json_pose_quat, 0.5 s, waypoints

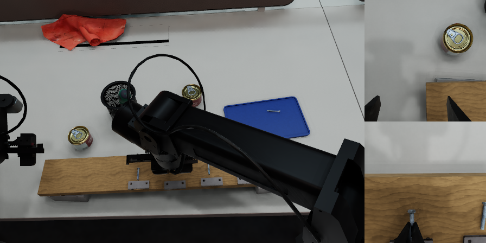R 260 54 87, 18 0 -98, 5 -100 1, 3. L 274 375 141, 50 1 -86, 0 -100 -1, 57. Camera -3 -10 691, 53 7 -85, 3 -100 -7
{"right": {"position": [0.260, 0.054, 0.087], "rotation": [0.005, 0.995, 0.028, 0.092], "gripper": 0.003}, "left": {"position": [0.274, 0.375, 0.141], "rotation": [0.004, -0.965, -0.001, -0.261], "gripper": 0.057}}

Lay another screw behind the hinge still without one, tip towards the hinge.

{"right": {"position": [0.260, 0.057, 0.071], "rotation": [0.000, 0.996, 0.032, 0.088], "gripper": 0.000}, "left": {"gripper": 0.058}}
